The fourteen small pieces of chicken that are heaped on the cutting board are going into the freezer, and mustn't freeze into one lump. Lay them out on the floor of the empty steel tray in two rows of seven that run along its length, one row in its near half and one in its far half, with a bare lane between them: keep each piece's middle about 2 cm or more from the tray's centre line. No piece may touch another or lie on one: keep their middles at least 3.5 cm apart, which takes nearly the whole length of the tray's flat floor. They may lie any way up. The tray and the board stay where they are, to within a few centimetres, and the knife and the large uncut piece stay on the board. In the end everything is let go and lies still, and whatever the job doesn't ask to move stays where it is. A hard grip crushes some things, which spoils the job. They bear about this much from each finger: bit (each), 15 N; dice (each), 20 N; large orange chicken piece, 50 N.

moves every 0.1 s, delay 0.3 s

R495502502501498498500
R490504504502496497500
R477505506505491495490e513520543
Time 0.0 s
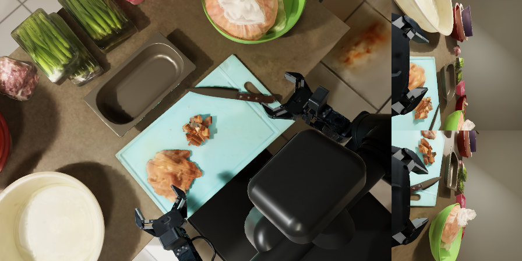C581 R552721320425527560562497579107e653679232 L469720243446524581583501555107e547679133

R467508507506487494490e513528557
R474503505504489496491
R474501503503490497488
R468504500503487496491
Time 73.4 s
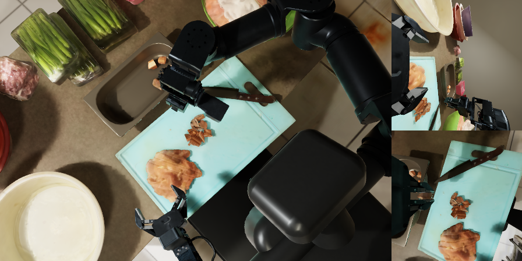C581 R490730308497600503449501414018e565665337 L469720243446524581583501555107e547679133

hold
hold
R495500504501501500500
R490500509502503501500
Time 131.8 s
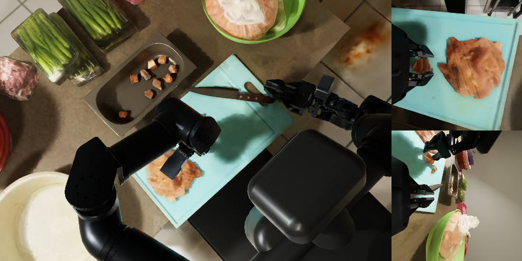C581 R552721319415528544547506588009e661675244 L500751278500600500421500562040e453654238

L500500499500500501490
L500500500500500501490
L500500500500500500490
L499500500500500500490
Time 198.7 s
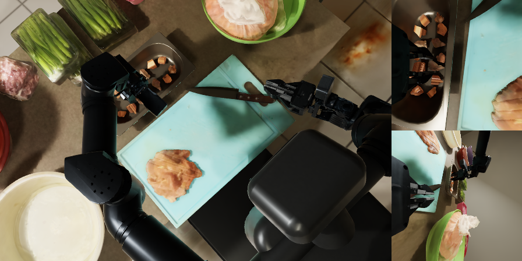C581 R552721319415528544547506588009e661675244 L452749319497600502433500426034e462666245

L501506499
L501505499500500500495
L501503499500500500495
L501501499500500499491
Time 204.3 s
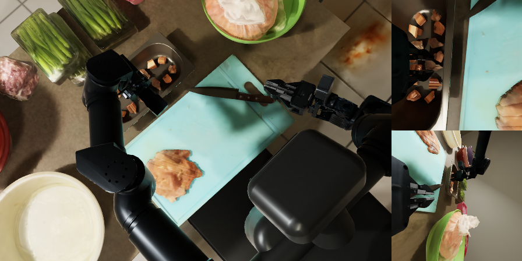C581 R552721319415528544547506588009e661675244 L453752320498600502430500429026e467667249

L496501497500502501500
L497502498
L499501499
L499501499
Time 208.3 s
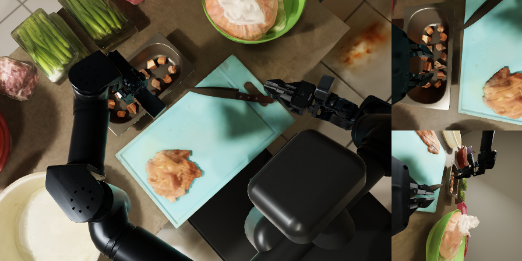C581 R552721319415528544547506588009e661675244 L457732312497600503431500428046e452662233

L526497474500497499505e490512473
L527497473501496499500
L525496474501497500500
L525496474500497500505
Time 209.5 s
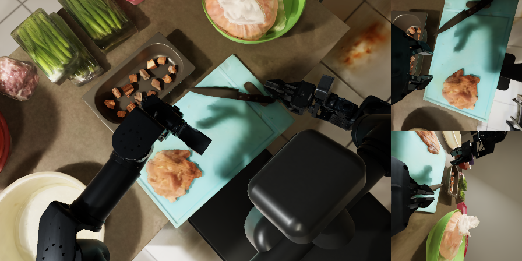C581 R552721319415528544547506588009e661675244 L481726287497600503442501419056e443666210

L507501491
L506500492e498492498
L506500493500499500500e498490499
L504499494
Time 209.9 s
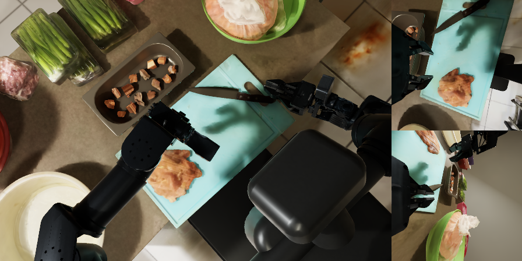C581 R552721319415528544547506588009e661675244 L484725284496600504443501418056e442664208

L505500494
L503501496
L501501498
Le499495501
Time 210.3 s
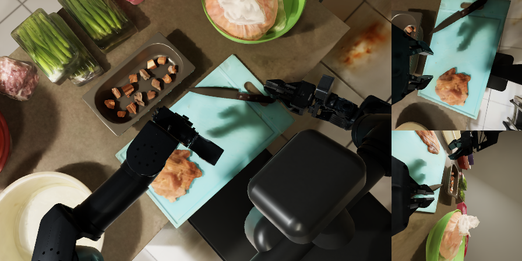C581 R552721319415528544547506588009e661675244 L487725281496600504444501417056e441662208

Le499495501
hold
hold
hold
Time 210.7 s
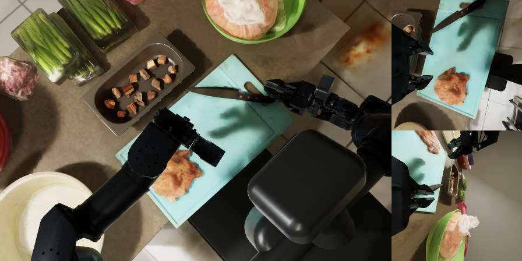C581 R552721319415528544547506588009e661675244 L487725281496600504444501417056e441662208

R500500500500500500540
R500500500500500500540
R500500500500500500540
R500500500500500500522
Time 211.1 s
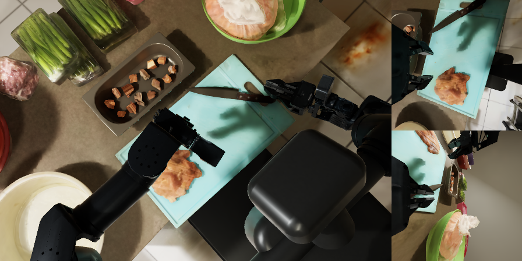C581 R552721319415528544547506588019e661675244 L487725281496600503444501417056e441661208

R500500500500500500510
hold
hold
hold
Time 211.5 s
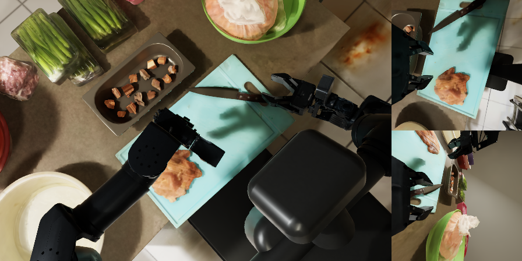C581 R552721319415528544547506588059e661675244 L487725281496600504444501417056e441661208

hold
hold
hold
hold
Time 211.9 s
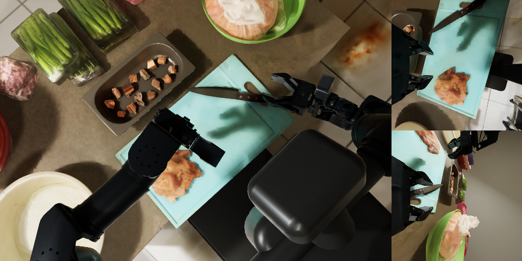C581 R552721319415528544547506588059e661675244 L487725281496600504444501417056e441661208

hold
hold
hold
hold
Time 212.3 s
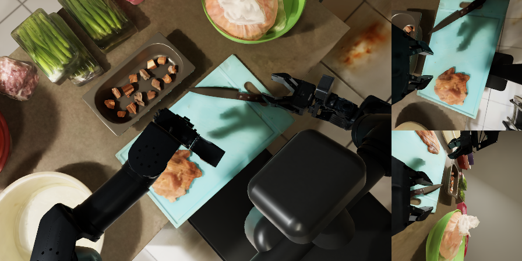C581 R552721319415528544547506588059e661675244 L487725281496600504444501417056e441661208

hold
hold
hold
hold
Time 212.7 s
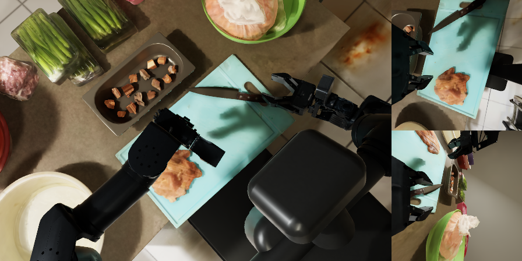C581 R552721319415528544547506588059e661675244 L487725281496600504444501417056e441661208

done
